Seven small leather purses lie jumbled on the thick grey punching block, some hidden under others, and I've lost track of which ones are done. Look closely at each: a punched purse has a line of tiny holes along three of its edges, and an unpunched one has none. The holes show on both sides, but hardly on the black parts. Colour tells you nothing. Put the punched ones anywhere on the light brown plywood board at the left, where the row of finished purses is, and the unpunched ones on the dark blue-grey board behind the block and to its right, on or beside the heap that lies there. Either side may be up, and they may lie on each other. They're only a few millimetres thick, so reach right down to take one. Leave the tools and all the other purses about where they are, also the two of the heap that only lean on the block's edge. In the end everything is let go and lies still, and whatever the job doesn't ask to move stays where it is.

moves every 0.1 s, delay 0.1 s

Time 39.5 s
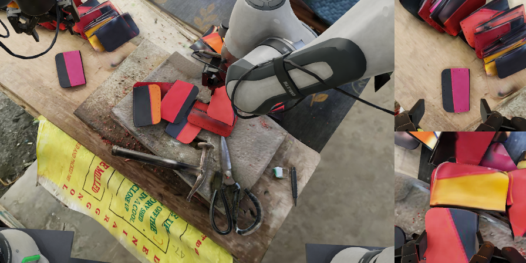C569 R528704358494600499597506475067e589561290 L419694388500600500596500527081e402557293

R546471524500499496490
R545484524499499497490
R542495523498500497490
R542500525498500498490
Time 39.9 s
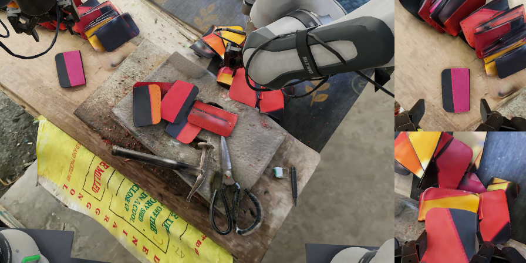C569 R541697365496600501597504476067e592557285 L419694388500600500596500527081e402557293

R541501528
R528500522
R527501523498499498490
R528503525497499498490
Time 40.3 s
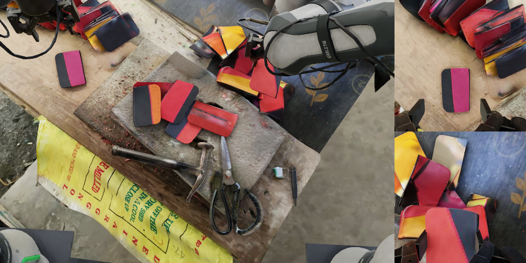C569 R553696371497600502597503475067e595557286 L419694388500600500596500527081e402557293

R534504530497499498490
R527505525497499498490
R530506527
R532507528498499498490
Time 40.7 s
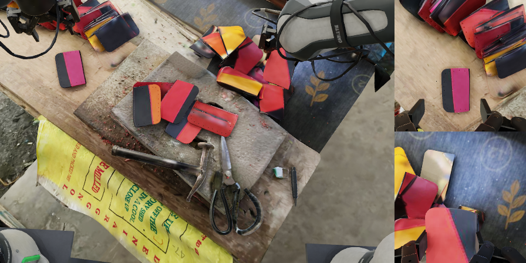C569 R561696377497600501597503475067e597558288 L419694388500600500596500527081e402557293

R538507531498499498490
R530506525498499498490
R532511526498499497490
R533515527498498497490
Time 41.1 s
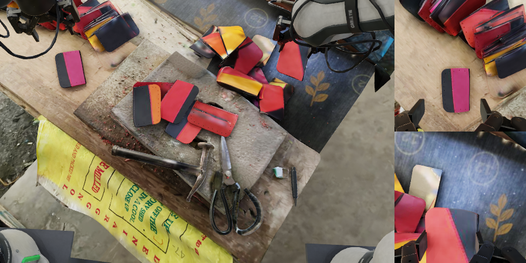C569 R570696383497600501597503474067e600560291 L419694388500600500596500526081e402557293

R537518530498498497490
R536529529498498497490
R533539526498499497490
R527546523498499497490
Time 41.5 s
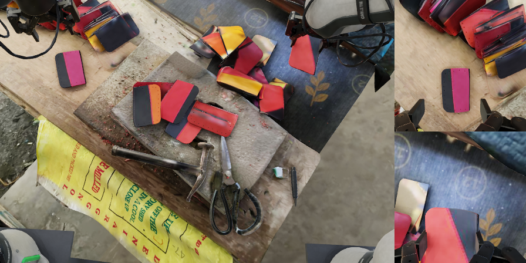C569 R579701389498600501597502475067e603564296 L419694388500600500596500526081e402557293

R517538520498498498490
R511537517499498498490
R507533515500498497490
R506531512500498497490
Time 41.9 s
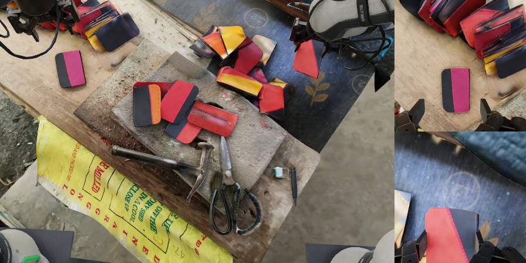C569 R583711391497600499597503475067e606569302 L419694388500600500596500526081e402557293

R505528511500499497490
R504525510500499497490
R504523510500499496490
R505521509500499496490
